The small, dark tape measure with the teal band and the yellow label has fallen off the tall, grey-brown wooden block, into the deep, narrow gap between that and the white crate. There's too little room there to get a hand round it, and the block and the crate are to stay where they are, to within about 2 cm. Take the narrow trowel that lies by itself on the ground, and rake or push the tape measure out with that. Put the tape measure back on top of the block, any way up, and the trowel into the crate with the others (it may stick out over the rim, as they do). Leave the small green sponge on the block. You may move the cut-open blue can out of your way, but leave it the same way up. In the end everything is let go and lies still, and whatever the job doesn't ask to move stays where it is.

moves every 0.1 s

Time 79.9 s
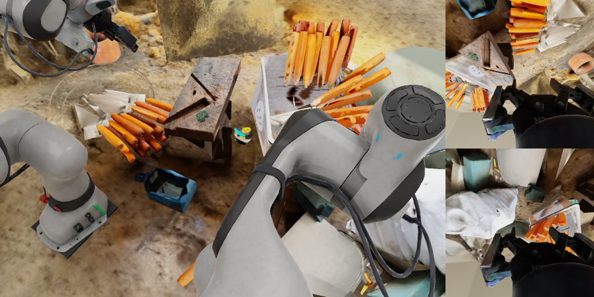C552 R582645354528587541419498558088e485604237 L433645453528587540418500557088e360604322

R486505504496493499500
R473511508492486499500
R473510508493487499500
R467511510491484498500
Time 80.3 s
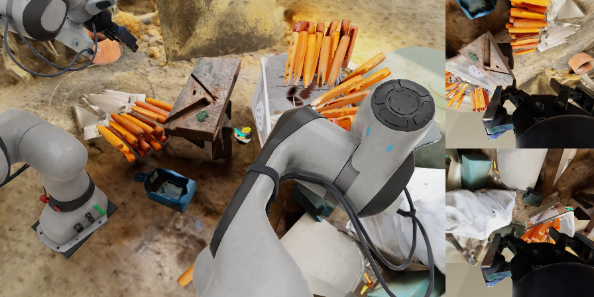C552 R576647356524589539414501551088e487604236 L433645453528587540418500557088e360604322

R463512509490481497500
R470510506491484498500
R467511507491482498500
R464512507490480497500
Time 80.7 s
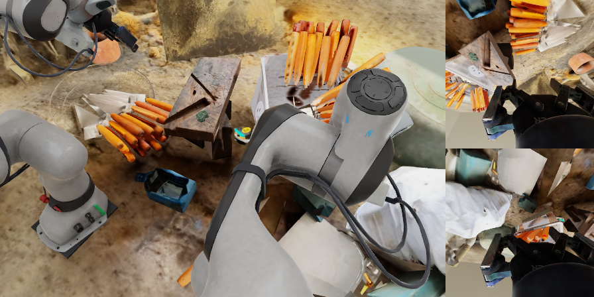C552 R567651358520592534407506536088e491604234 L433645453528587540418500557088e360604322

R471509506492484498500
R467511508491483498500
R464513509489481498500
R471511507491484498500
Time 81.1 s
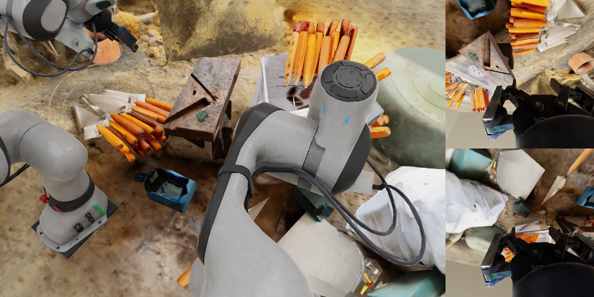C552 R557654361517594529403511520088e495603232 L433645453528587540418500557088e360604322

R468512509490482498495
R465513510489480499495
R471510508491484499495
R467510510490482499500
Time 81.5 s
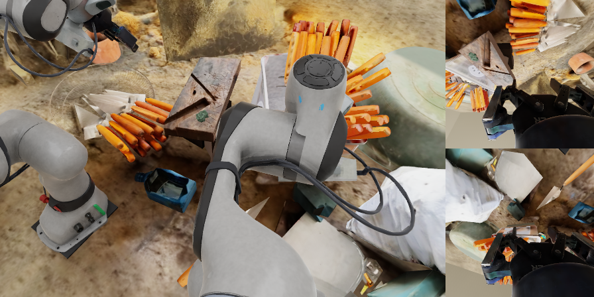C552 R548659363515596523401515502083e500601233 L433645453528587540418500557088e360604322

R463510511489480499500
R470506509490484500500
R466507511489483500500
R462508512488481501500
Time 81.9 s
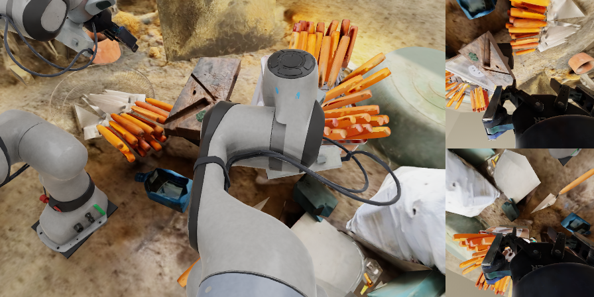C552 R539663365515597517403517485083e505597236 L433645453528587540418500557088e360604322

R468505511490484501500
R464507512489483501500
R461508513488481501500
R468505510490484501500
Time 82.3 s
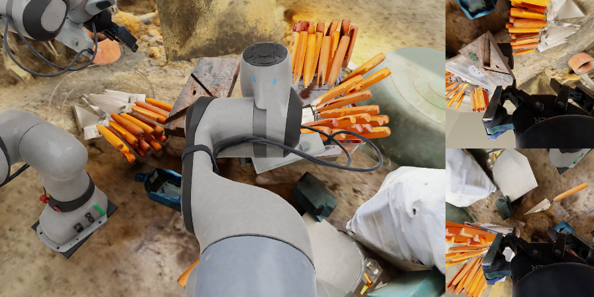C552 R530666367514598510407517468083e510592241 L433645453528587540418500557088e360604322

R464507511489482501500
R461509511488480500500
R457512510487477499494
R454515509486476498494
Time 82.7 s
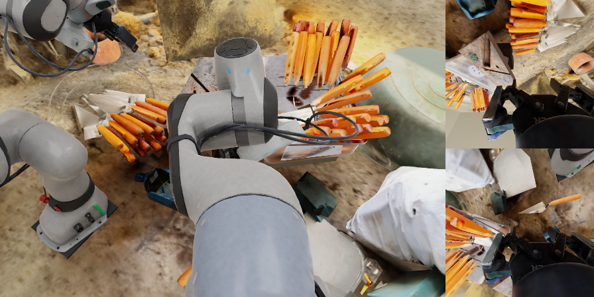C552 R520670370516599503416515449080e513587249 L433645453528587540418500557088e360604322

R455516507486475497493
R458517505486475495500
R462517502487475494500
R467517499488475492500
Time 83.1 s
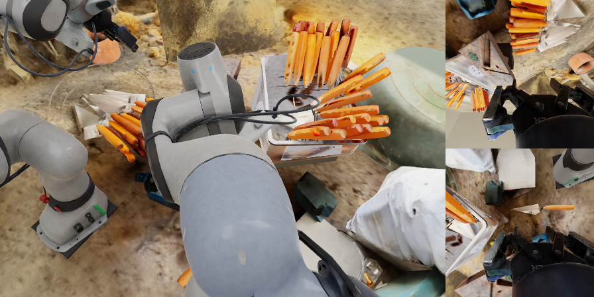C552 R507677370521598496431512428076e514582258 L433645453528587540418500557088e360604322

R479510499491482494500
R484509498493483493500
R488507497494484493500
R488507496495484493500
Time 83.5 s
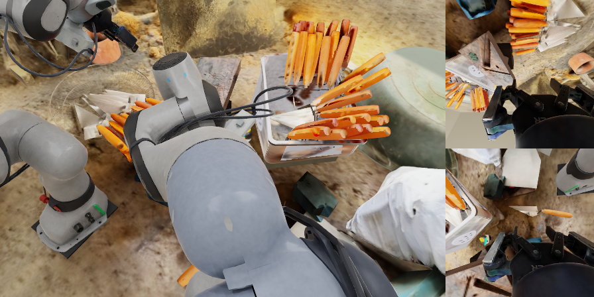C552 R502681369528596494445511418076e514580263 L433645453528587540418500557088e360604322

R491504497496488494500
R493504497496489495500
R496504497497490495500
R497505497497490495500
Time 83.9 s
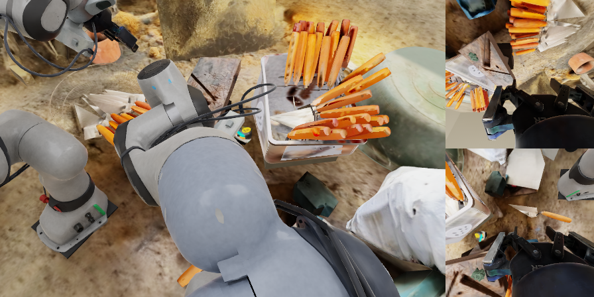C552 R499683368533594494453511412076e514580264 L433645453528587540418500557088e360604322

R497505496497490495500
R497506495498491495500
R497506495498491495500
R498505496498492496500
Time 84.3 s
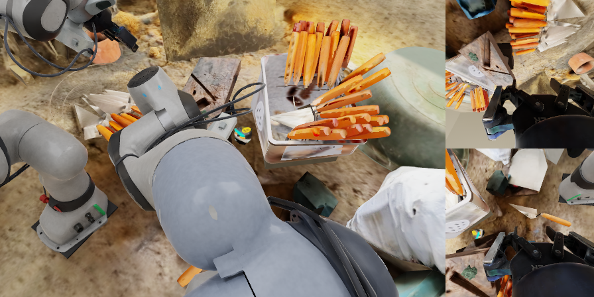C552 R497685366537593495460511409076e514579265 L433645453528587540418500557088e360604322

R499503497499493497500
R501502499499495498500
R502501501499496498500
R502500501500497498500
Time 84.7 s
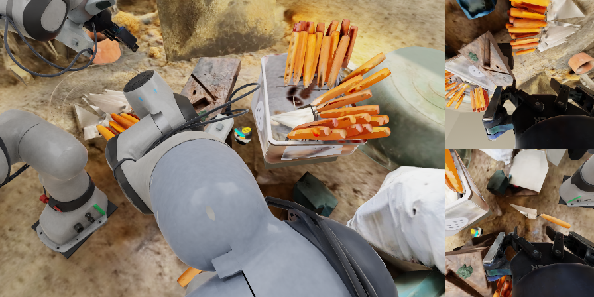C552 R497686365538592495462511408076e514579265 L433645453528587540418500557088e360604322

R502500501500497499500
R502500501
R502500501
R502500501
R502500501
hold
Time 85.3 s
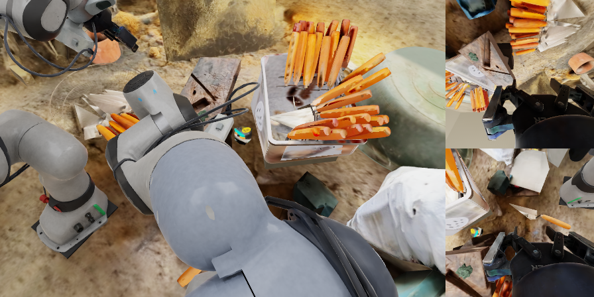C552 R497686366539592496463511408076e514579265 L433645453528587540418500557088e360604322

hold
hold
hold
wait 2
R497507494499493496500
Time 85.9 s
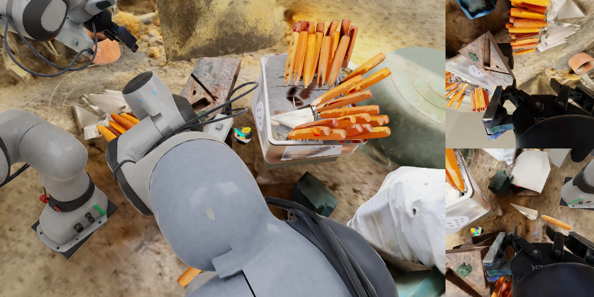C552 R497686366540592497465511407076e514579265 L433645453528587540418500557088e360604322

R493514487498486492500
R490521479499481488500
R489526475499479486500
R491527472500478485495
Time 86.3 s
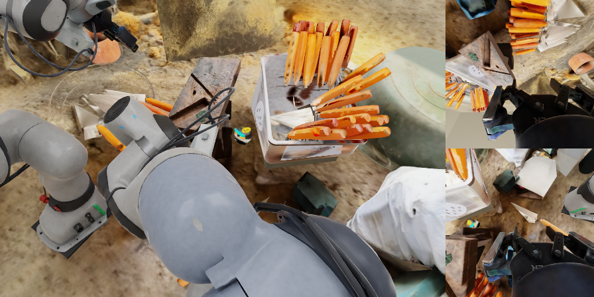C552 R495692360550587504485513402076e514580264 L433645453528587540418500557088e360604322

R495527472501479485495
R497526472502479485494
R497525472503480485500
R497524472504480486500
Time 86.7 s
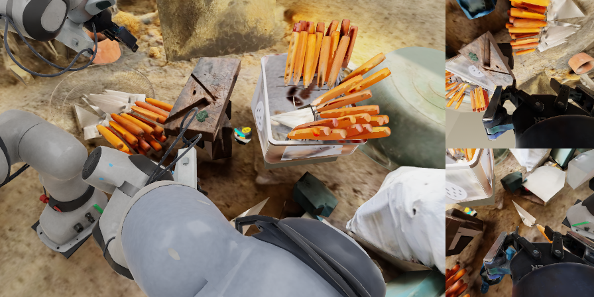C552 R493700351560578517512512401070e514581262 L433645453528587540418500557088e360604322

R497524472504480486500
R497524472504480486500
R496525472503480486500
R495527472503480486500
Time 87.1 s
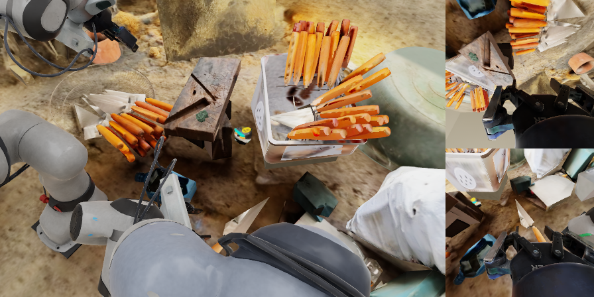C552 R492706343565568534536511408070e515581260 L433645453528587540418500557088e360604322

R494528471502480486500
R495522478501487490500
R495521479501488491500
R496519481501489492500
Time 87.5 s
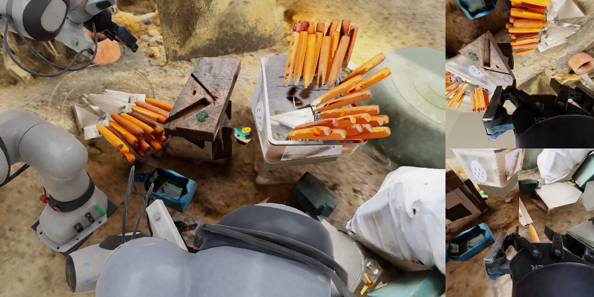C552 R491712337565559547554507416070e512580264 L433645453528587540418500557088e360604322

R496519481501490492500
R498515484501494495500e484494532
R500513485501496495500
R500510488501497495500
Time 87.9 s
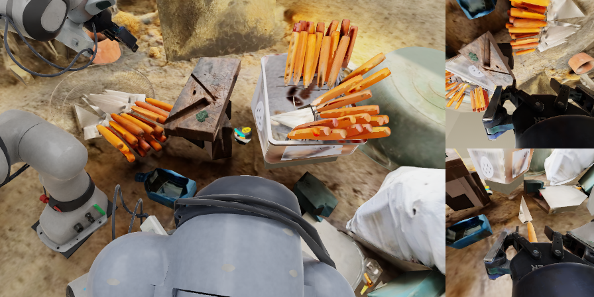C552 R490717334563555555564504423070e508579271 L433645453528587540418500557088e360604322

R499508487501496495500
R497508487501497496500
R495506488501497497500
R495506490502498497500
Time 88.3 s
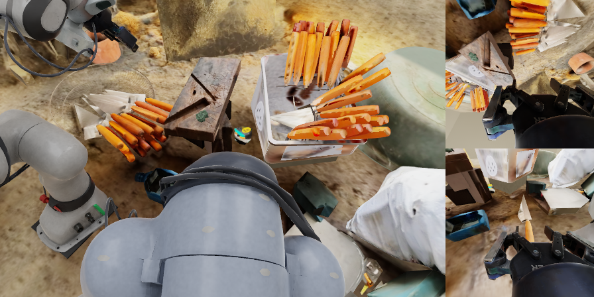C552 R491719331562552559569501428070e504578277 L433645453528587540418500557088e360604322

R495506490502498497500e481501543
R496505491
R496505491
R496502494
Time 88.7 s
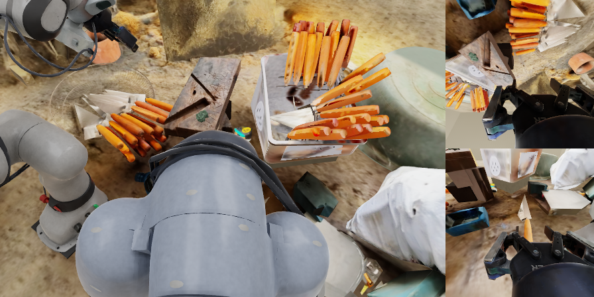C552 R490720329561550561572499430070e501578284 L433645453528587540418500557088e360604322

R496500497501503500500
R496498499502503501500
R497498499502503501500
R497498499502503501500
R498498499502503501500
R498498499502503501500
R498498499502503501500
R498498499502503501500
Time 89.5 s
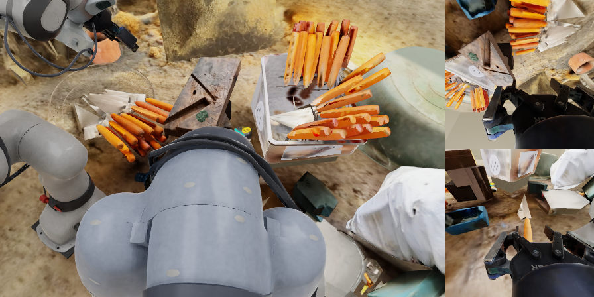C552 R490721329561550561571498430070e500578286 L433645453528587540418500557088e360604322

R498498499502503501500
R498499499
R498500498
R499501497
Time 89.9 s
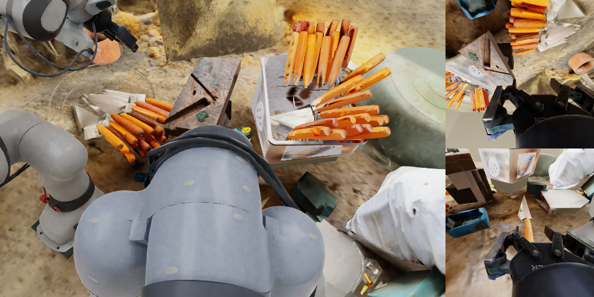C552 R490720329562550561570500429070e500578286 L433645453528587540418500557088e360604322

R500501497
R500501498
hold
hold
R505513505503500497500
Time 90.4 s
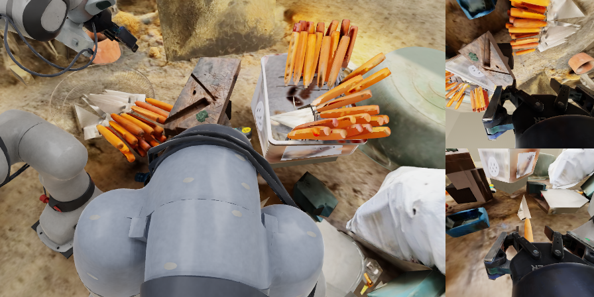C552 R490720329562549561570501429070e499579289 L433645453528587540418500557088e360604322

R509523510505500494500
R510530508504501494500e454540622
R512542500499505495494e451548618
R512544494497505495494
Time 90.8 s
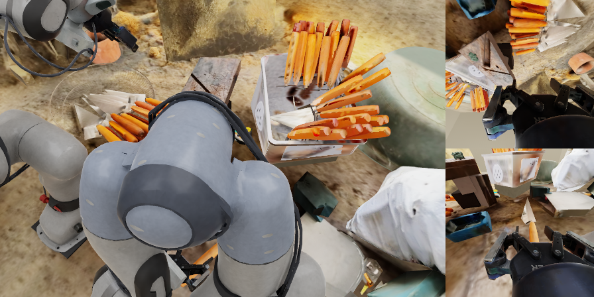C552 R492725334563543565571503430067e491585312 L433645453528587540418500557088e360604322

R509536494498503495495
R504523496500501496500
R501515499501499497500
R499510501
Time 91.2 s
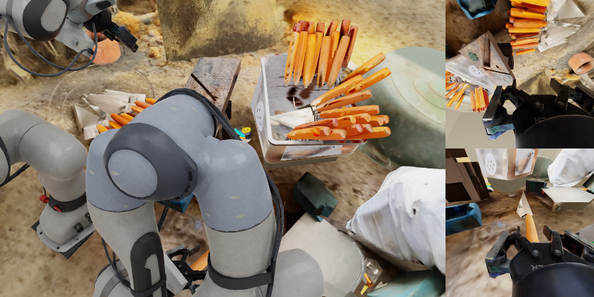C552 R493733333566542562569499427065e483596328 L433645453528587540418500557088e360604322

R500508502
R502508502
R503508502
R503509501
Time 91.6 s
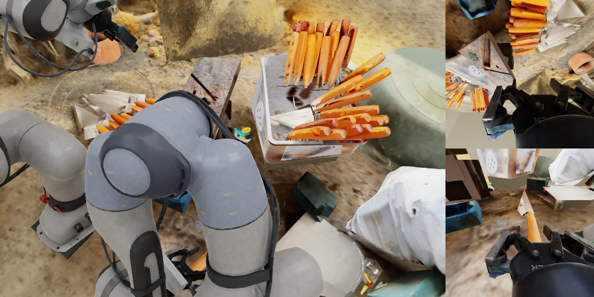C552 R493736334566542563569500428065e481599329 L433645453528587540418500557088e360604322

R503507501
R503506500
R503504500501499499460
R502502500501499499460
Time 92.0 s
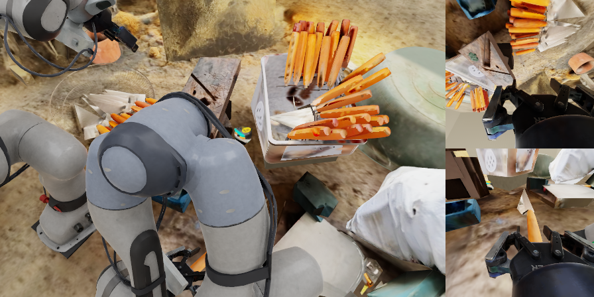C552 R493737334566542562569500427057e480600331 L433645453528587540418500557088e360604322

R502501500501498499460
R502500501501498499460
R502500501501498499468
R502500501501498499472
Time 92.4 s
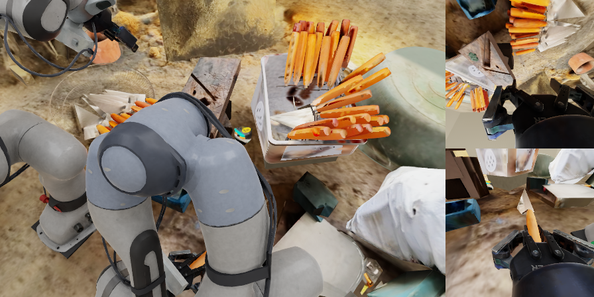C552 R493737334566542562569500427029e480601331 L433645453528587540418500557088e360604322

R502500501501498499472
R502500501501498499472
R502500500
R502500500
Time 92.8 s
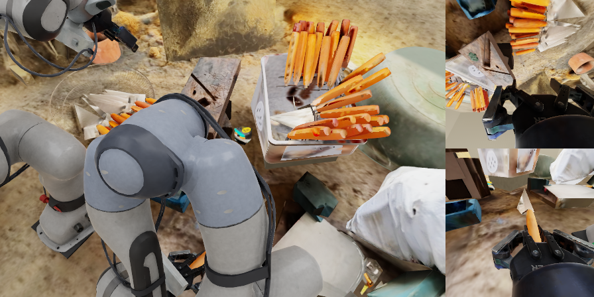C552 R493737334565541564570500428029e479601331 L433645453528587540418500557088e360604322

R503500499
R503500499
R503500499
R503500499
R503500499
R503500499
R503500499
R503500499
R503500499
R503500499
R503500499
R503500499
R503500499
R503500499
R503500499
R500477502498502500490
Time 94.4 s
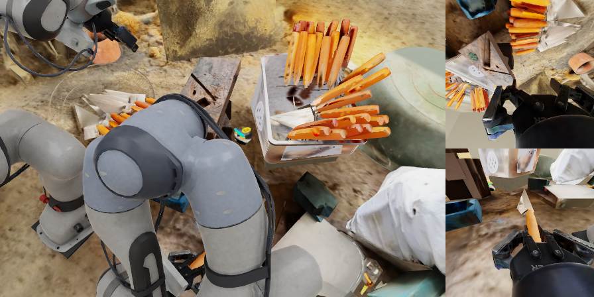C552 R493737334565540564570500429029e480599329 L433645453528587540418500557088e360604322

R496454506498504501490
R492431511497506503490
R487412522499506505490
R491424527503502504490e562433342
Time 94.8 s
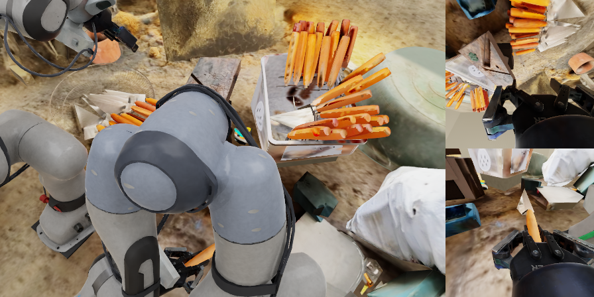C552 R491726331570548552562495422029e491588316 L433645453528587540418500557088e360604322

R495421535506504506490e560459306
R495419537507508508490
R493436530506506508490e547500361
R490442532506509511490e540509396
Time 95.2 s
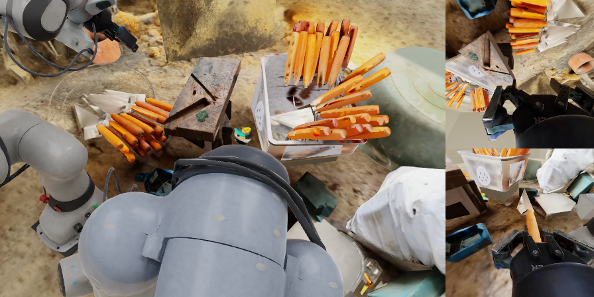C552 R490709339572551547554501416029e505578276 L433645453528587540418500557088e360604322

R493450528504512513490
R496456525501517514490
R495458524499519515490
R492457524498520516490
